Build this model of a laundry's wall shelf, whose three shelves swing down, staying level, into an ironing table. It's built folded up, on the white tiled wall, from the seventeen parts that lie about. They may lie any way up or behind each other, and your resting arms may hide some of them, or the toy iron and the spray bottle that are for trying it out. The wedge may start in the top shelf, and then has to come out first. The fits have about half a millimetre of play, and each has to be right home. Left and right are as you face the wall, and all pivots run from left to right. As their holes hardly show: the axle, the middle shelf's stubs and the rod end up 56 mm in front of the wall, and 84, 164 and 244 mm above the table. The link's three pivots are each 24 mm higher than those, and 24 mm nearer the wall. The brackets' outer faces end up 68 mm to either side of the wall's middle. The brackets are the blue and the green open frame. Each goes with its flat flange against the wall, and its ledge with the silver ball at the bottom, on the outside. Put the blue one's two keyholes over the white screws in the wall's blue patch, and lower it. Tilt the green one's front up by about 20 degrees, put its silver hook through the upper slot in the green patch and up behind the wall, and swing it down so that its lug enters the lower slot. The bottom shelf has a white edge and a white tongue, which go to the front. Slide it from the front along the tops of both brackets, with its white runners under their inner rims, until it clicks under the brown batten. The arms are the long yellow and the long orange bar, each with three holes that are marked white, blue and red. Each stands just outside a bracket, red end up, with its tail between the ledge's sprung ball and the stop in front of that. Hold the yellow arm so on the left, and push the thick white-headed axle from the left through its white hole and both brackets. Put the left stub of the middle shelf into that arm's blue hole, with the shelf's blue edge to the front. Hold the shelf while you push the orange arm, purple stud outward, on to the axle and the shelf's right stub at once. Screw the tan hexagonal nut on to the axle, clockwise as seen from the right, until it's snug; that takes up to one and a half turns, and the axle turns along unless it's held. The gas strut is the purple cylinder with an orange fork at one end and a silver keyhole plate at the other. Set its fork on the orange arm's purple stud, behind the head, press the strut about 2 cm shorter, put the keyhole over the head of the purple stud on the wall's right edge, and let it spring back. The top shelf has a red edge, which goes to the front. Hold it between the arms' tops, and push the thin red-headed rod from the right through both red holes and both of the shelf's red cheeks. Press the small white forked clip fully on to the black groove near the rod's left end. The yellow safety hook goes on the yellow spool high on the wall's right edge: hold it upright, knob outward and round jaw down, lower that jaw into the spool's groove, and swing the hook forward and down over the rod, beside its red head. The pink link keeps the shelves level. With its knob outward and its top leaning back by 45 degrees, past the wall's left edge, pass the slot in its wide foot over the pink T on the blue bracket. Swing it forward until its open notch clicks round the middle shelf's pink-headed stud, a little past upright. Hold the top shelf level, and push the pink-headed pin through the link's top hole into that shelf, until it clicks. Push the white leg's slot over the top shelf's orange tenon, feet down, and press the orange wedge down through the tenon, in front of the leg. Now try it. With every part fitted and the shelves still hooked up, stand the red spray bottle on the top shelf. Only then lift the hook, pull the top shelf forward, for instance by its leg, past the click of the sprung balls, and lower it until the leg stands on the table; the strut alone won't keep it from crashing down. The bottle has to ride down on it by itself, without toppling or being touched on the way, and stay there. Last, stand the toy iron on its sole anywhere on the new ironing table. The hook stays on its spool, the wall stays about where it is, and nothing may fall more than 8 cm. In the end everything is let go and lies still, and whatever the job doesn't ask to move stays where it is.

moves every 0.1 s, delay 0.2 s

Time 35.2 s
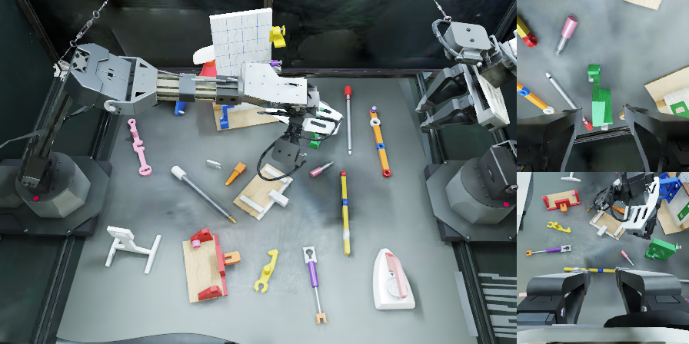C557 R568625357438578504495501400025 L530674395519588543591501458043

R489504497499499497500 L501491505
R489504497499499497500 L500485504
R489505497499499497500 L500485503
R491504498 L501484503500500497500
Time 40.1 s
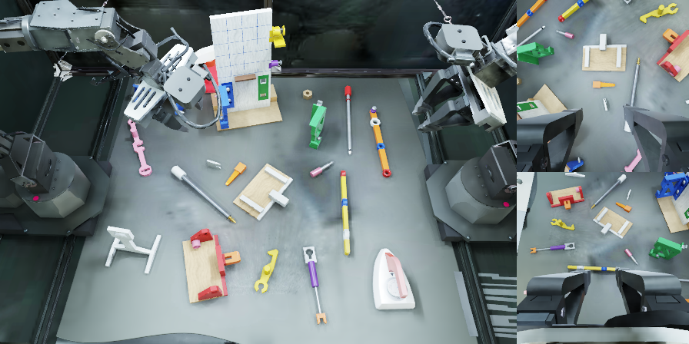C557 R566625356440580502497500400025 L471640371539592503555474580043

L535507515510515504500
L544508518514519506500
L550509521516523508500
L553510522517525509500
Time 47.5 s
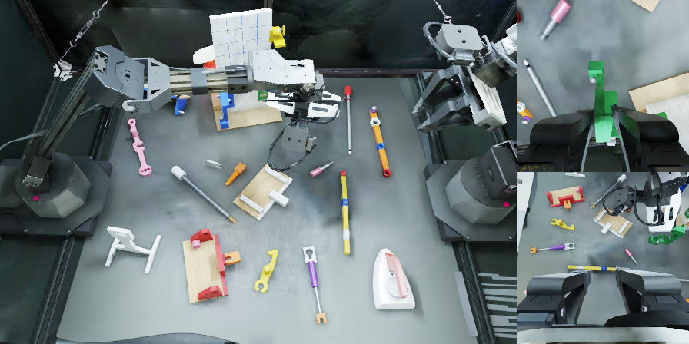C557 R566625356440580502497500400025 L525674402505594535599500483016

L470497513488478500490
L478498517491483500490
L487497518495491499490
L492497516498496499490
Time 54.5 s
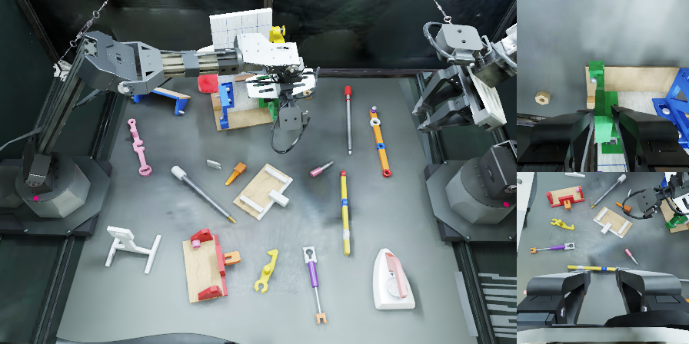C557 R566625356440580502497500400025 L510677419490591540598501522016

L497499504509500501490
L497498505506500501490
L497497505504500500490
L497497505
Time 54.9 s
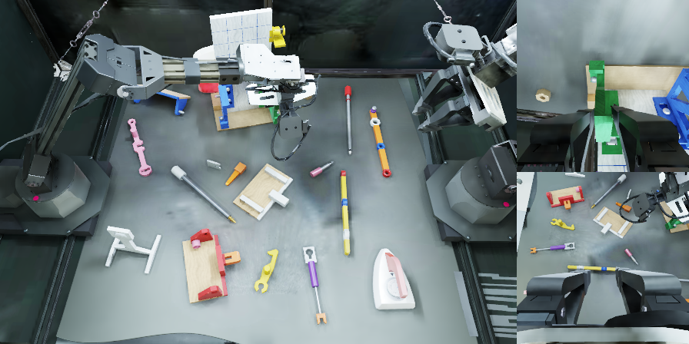C557 R566625356440580502497500400025 L511678418489588547598500522016

L497496506
L497496506
L497496506
L497496505
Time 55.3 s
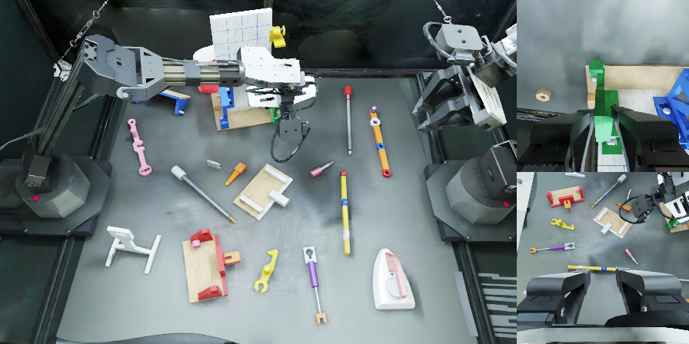C557 R566625356440580502497500400025 L511679418489587548598500521016

L498496505
L498496505
L498497504
L498498504
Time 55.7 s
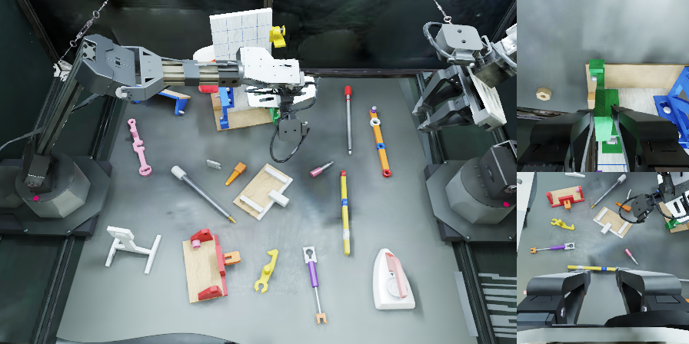C557 R566625356440580502497500400025 L511678418490587549598500521016

L498498503
L498499502
hold
hold
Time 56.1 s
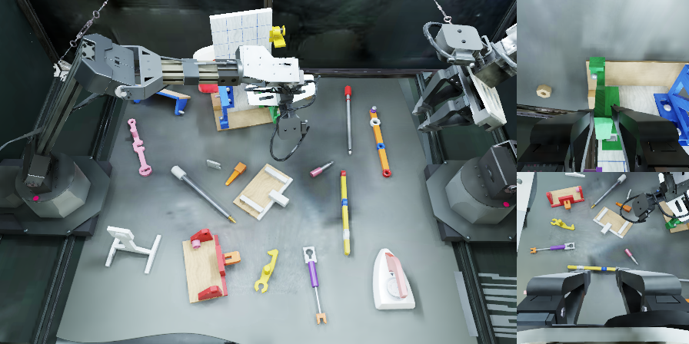C557 R566625356440580502497500400025 L510678419490586549598499521016

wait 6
L500501500502499501490
L500501500504499502490
L500501501503500502490
L501503500
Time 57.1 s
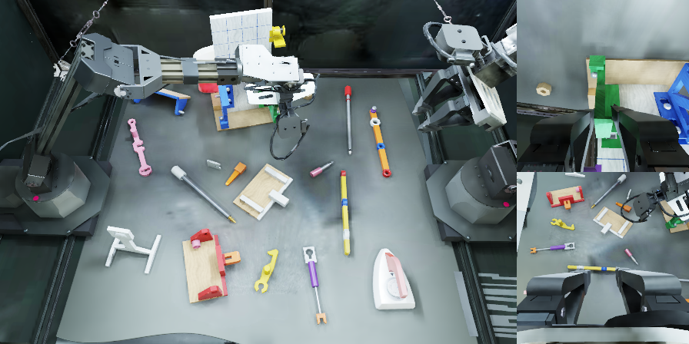C557 R566625356440580502497500400025 L510677420490586550598499522016

L501504499
L501504499
L501504498
L502503498
L502504498
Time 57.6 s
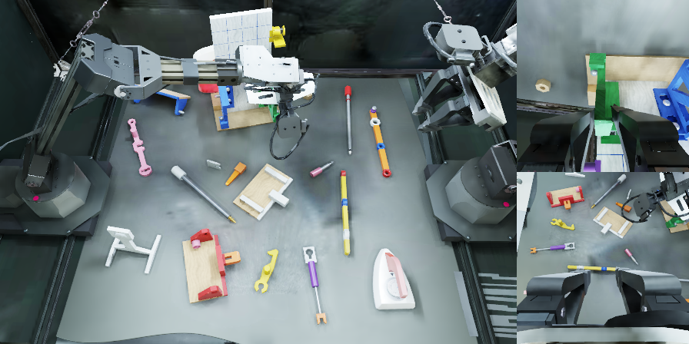C557 R566625356440580502497500400025 L510676420489585552598499522016

L501504499
L501503499
L501502499
L501502499
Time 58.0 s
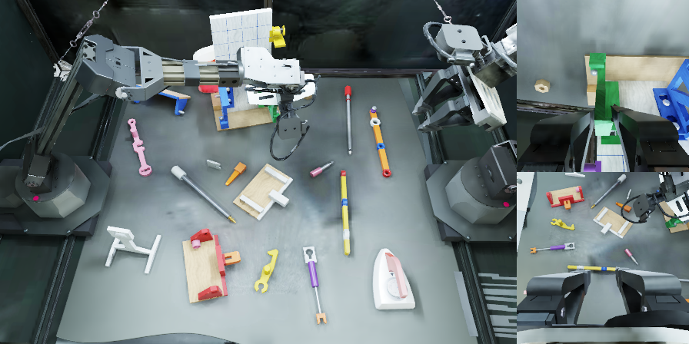C557 R566625356440580502497500400025 L510677420488584552598500522016

hold
hold
hold
hold
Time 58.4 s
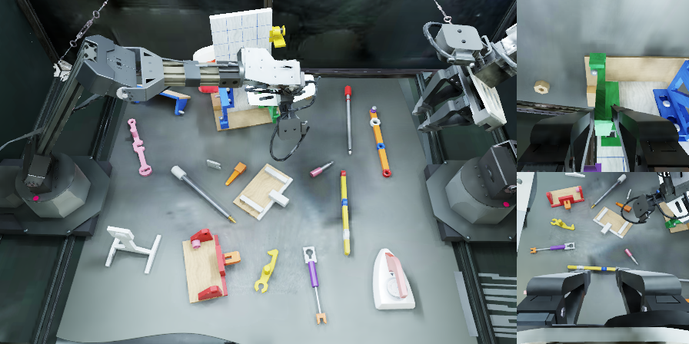C557 R566625356440580502497500400025 L510677420488584552598500522016

L501499500502500499490
L500499500504500500490
L500499500504500501490
hold
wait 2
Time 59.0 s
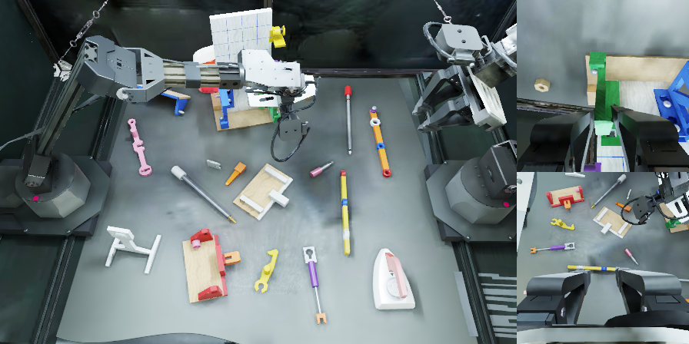C557 R566625356440580502497500400025 L510677420488583554597499523016

hold
hold
hold
L500500499500500500517
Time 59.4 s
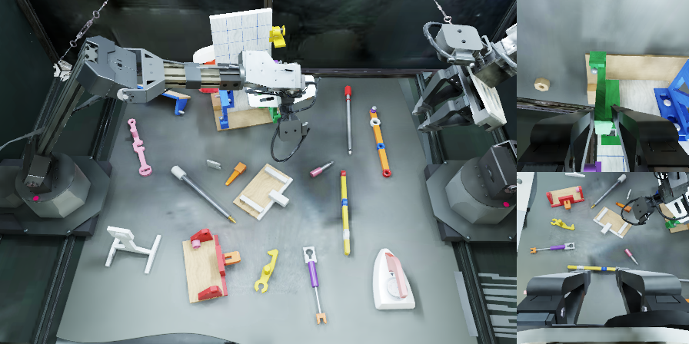C557 R566625356440580502497500400025 L510677420488583555597499523016

L500500499500501500517
L500501499499501500513
L501501497
L502500495
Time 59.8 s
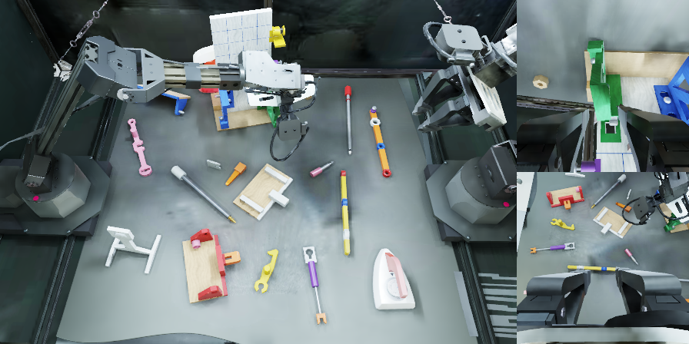C557 R566625356440580502497500400025 L510677421487582556597500523030

L502500496
L502499497
L501499498
L501498498
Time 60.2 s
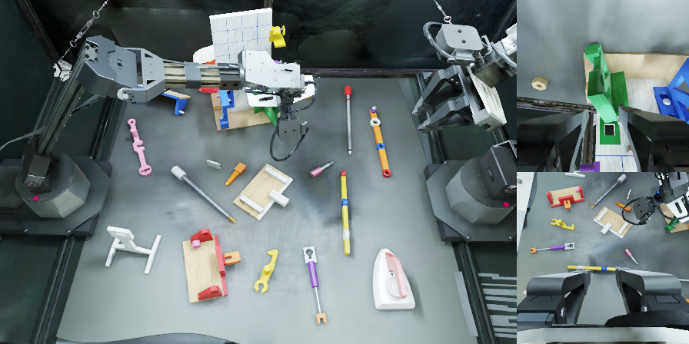C557 R566625356440580502497500400025 L510677421487582555597500523031

L501499498
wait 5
L501498499
L501498499
L501498499
L501498500
L500498501
hold
hold
hold
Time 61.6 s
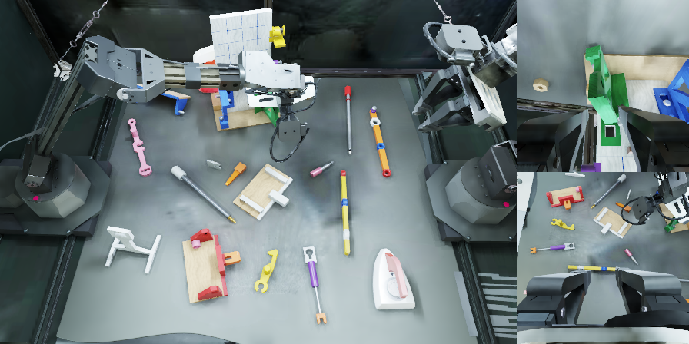C557 R566625356440580502497500400025 L510678420488583555597500522031

hold
L500500500500500500513
L500500501500499500513
L500500500500500500507
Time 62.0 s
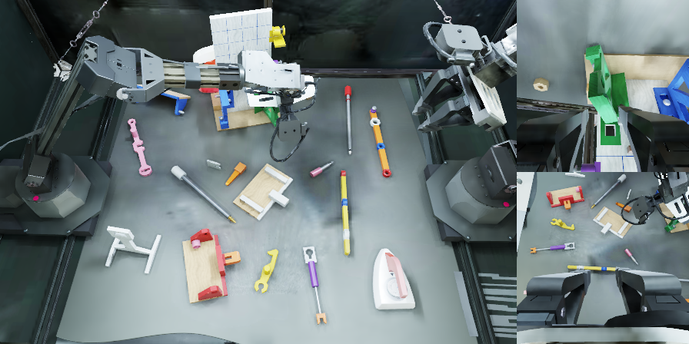C557 R566625356440580502497500400025 L510677420488583555597500522033

hold
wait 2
L501501498499495500500
L502501495497490499500
L502504494496486500500
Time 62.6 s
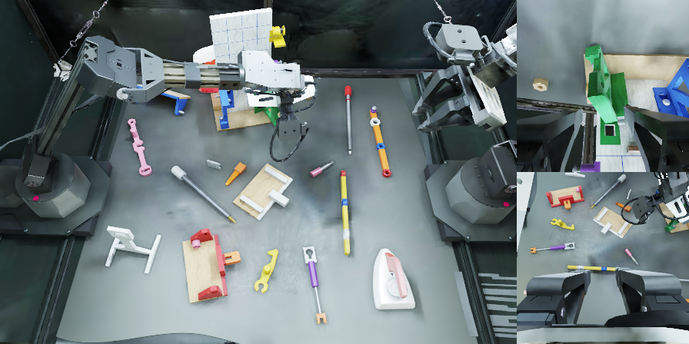C557 R566625356440580502497500400025 L510677420487583555597500522043

L503508492496485500500
L502510492495485501500
L502510493495485501500
L500512497497490501500
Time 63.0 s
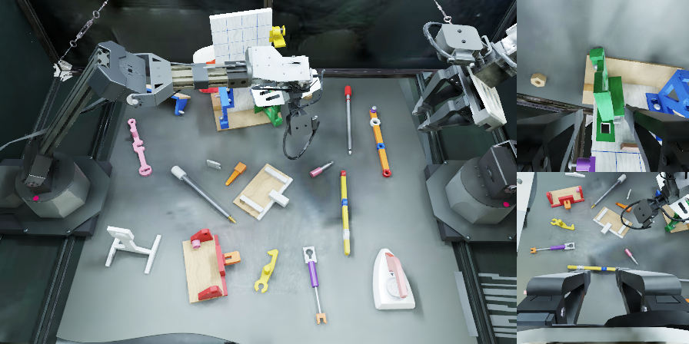C557 R566625356440580502497500400025 L511675418482585549593499537043

L497514502498495501500
L497516505
L497516505
L494517506500498502500
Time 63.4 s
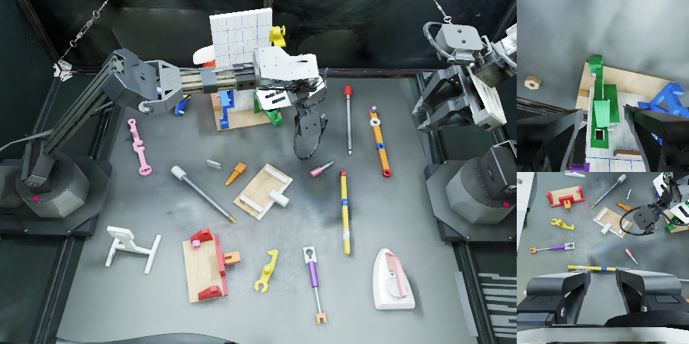C557 R566625356440580502497500400026 L512676416478587544589500545043

L494519506500498503500
L494518507500498503500
L494515506500498502500
L494513505
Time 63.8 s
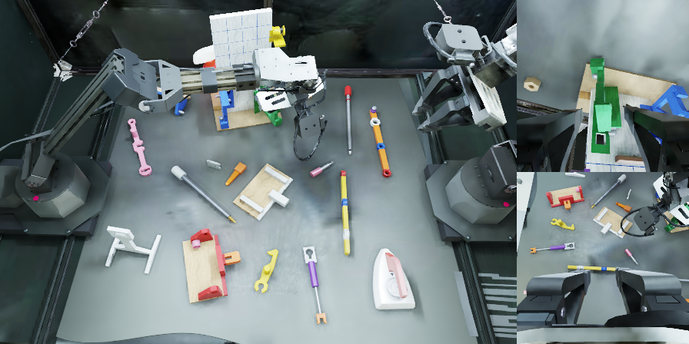C557 R566625356440580502497500400026 L512678417478587544589499546043

L495512504
L495510503
L495509503
L495508503
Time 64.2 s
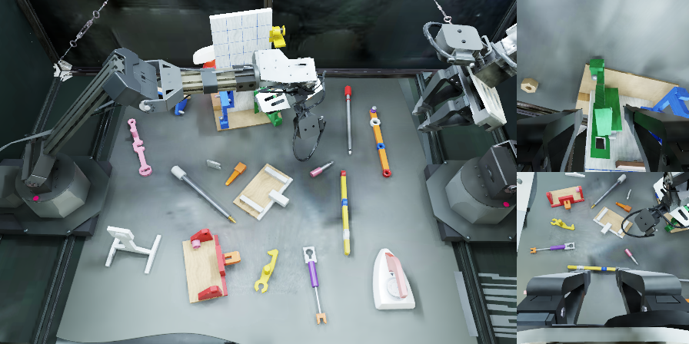C557 R566625356440580502497500400026 L511680418478587544589499546043

L496507503
L498505502
L499505501
L500503500
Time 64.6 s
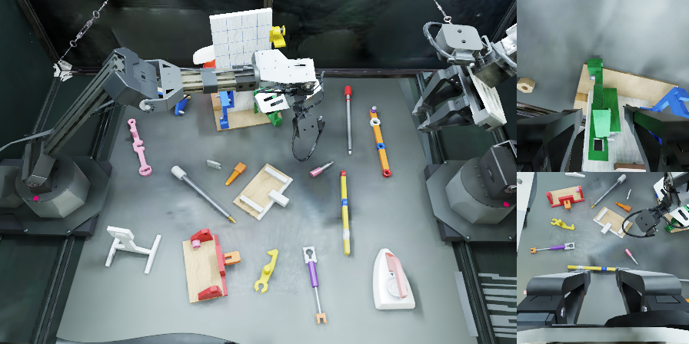C557 R566625356440580502497500400026 L510681418477587544588500547043

hold
hold
hold
L500499500500500500460
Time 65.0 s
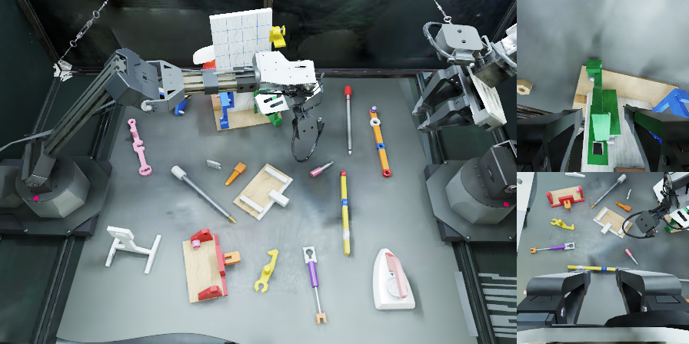C557 R566625356440580502497500400026 L510682418476587544588501547043

L500499500500500500460
L501500500500500500471
L501500500500500500484
L501500500500500500484
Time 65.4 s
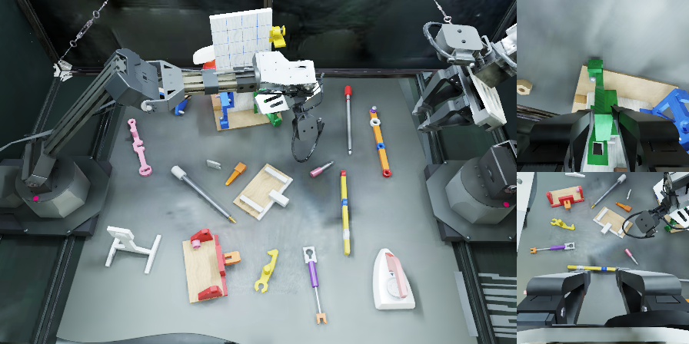C557 R566625356440580502497500400026 L510682418476587544588501547016

L500500500500500500484
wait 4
L501495496499501500490
L502491491497502499490
L503487488494506498490
L504484485491509496490
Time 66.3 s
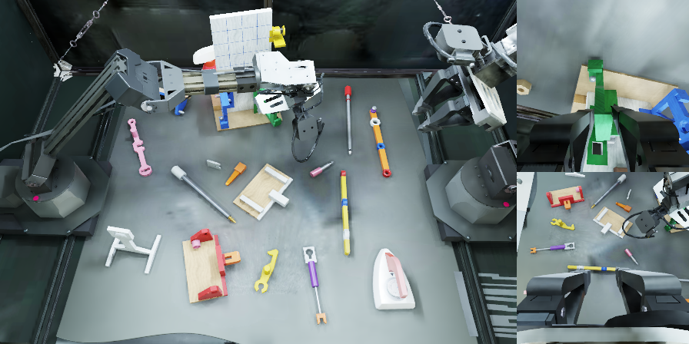C557 R566625356440580502497500400026 L510682418475587544588501548016

L504480484489510494490
L503478485489509494490
L502480489488510494490
L500482493487511493490
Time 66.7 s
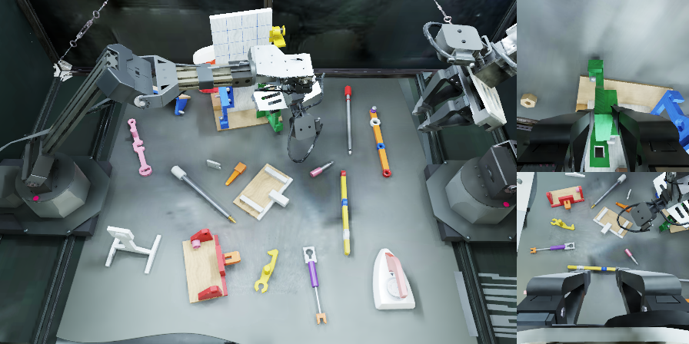C557 R566625356440580502497500400026 L511679414481591536592504539016

L500484497486512493490
L500483498486512492490
L499487498490507494490
L500489498495503496490
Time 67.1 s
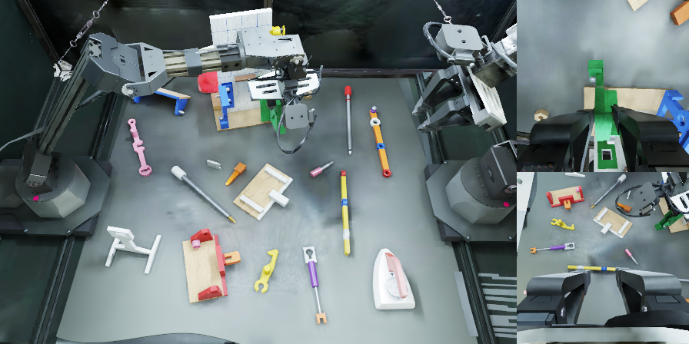C557 R566625356440580502497500400026 L512676411491597522597504524016

L500491496498501498490
L501492495
L501491496
L501492496
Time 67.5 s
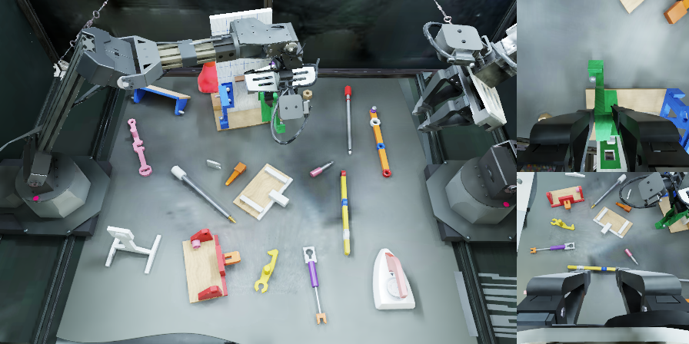C557 R566625356440580502497500400026 L511675412494598517598503521016

L501493497
L500497497
L501498498
hold
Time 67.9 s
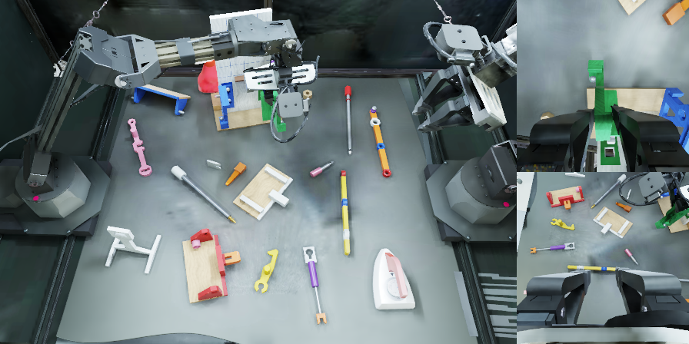C557 R566625356440580502497500400026 L511673412495599516598501521016

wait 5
L500500503
L499499506
L499499509
L499499511
L498499513499498499490
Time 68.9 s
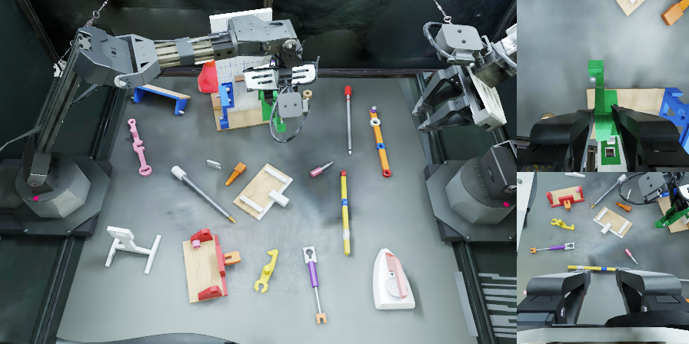C557 R566625356440580502497500400026 L511673411495599516598502519016

L499500514
L499500511
L500502508
L500503505
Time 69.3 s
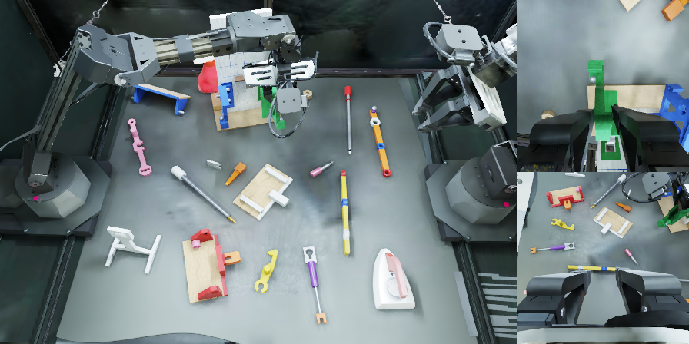C557 R566625356440580502497500400026 L511672414496599515598501520016

L500503505
L500503505
L500503505
L500503504
L500504503
L500504501
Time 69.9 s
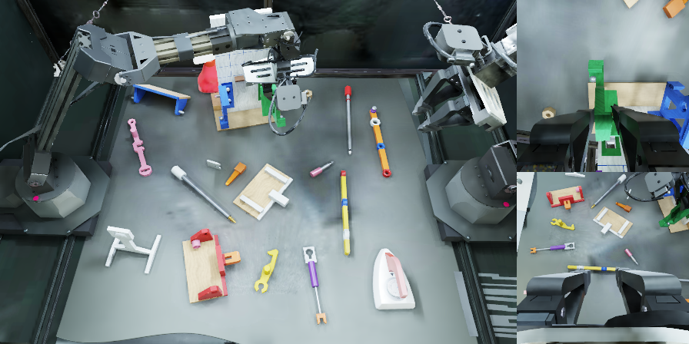C557 R566625356440580502497500400026 L511672415496599515598500520016

L500503500
hold
hold
hold
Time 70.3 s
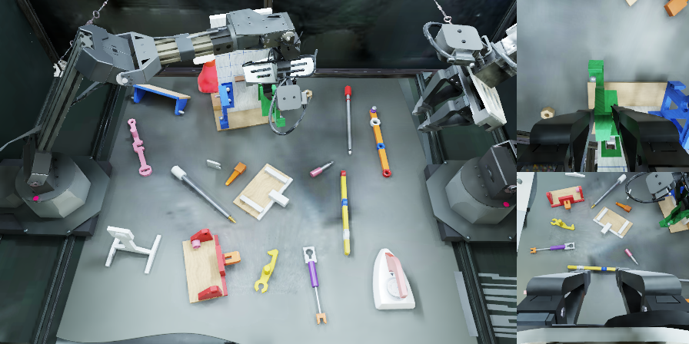C557 R566625356440580502497500400026 L511673415496599515598501521016

hold
L499501502500499501490
L498501504
L498500505
L499500506500498500490
L499500505
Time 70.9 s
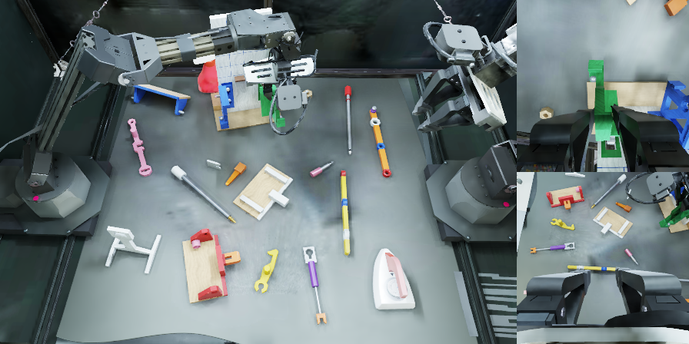C557 R566625356440580502497500400026 L511673416495599515598502521016

L499500505
L499499505
L499499504
L499499505
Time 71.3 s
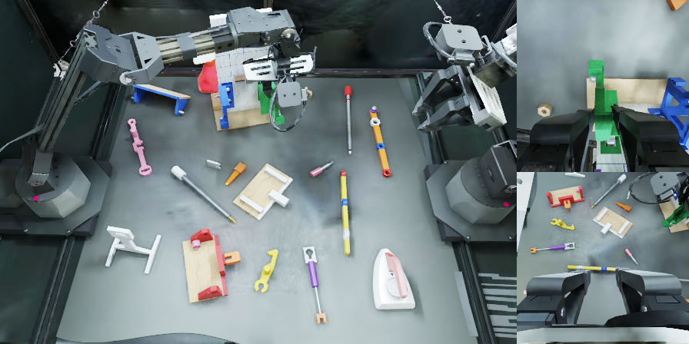C557 R566625356440580502497500400026 L511673418495599515597502523016

L498499506
L497500507
L498500506
L498500505
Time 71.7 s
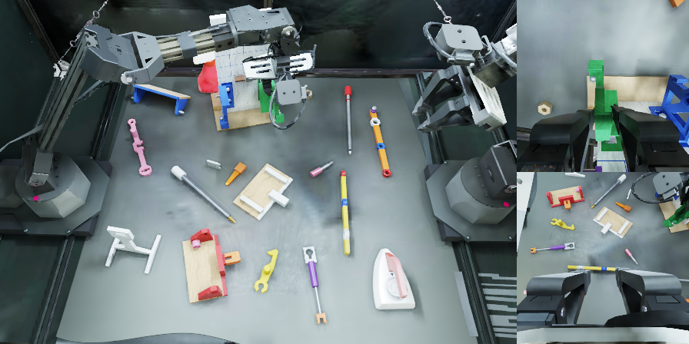C557 R566625356440580502497500400026 L510673419495599515597502522016

L499500504
hold
hold
hold
